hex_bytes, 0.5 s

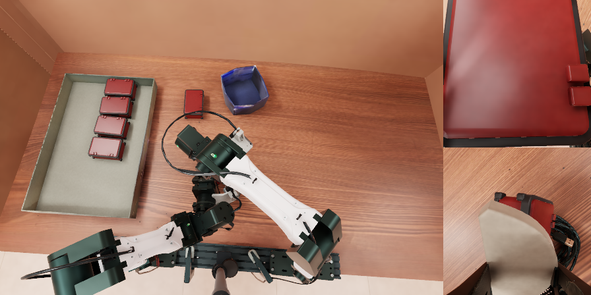R 15 705 202, 15 94 30, 69 12 -71, 45. L -30 786 182, 6 38 92, 22 90 -39, 72. Camera 893, 1 94 33, 100 -1 0

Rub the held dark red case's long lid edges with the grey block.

A7584F8A878E8239AFFFF8187CE7FF8308176D9A97
